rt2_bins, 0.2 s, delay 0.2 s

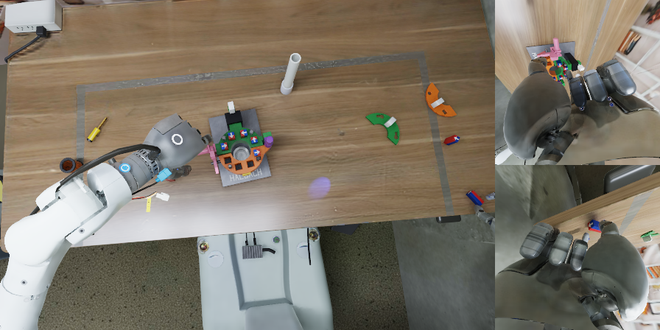R 306 -617 24, 44 24 -87, -53 85 -3, 30, tips -56 -140 236, -54 -178 234, -27 -142 136, -6 -143 132, 16 -145 128. L 491 134 211, 12 8 -99, 81 -59 5, 48, tips -53 140 228, -52 198 229, -21 153 128, -1 156 123, 20 157 118. Camera 347 29 888, 16 -2 -99, -11 -99 0

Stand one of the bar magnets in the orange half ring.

0 129 129 125 128 128 128 167 128 128 128 128 128 128 128 128 128 128 128 128 128 128 128 128 128 128 128 128 128 119 128 128 128 128 128 128 128 128 128 128 128 128 128 128 128
